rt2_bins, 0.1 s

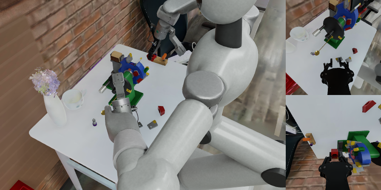R 367 -203 184, 28 0 -96, 1 100 0, 26. L 317 146 151, 35 -55 -75, -76 -64 11, 27. Camera -76 710 983, 32 -60 -73, -88 -47 0

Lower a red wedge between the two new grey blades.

0 133 136 143 129 126 128 255 128 128 128 128 128 128 157
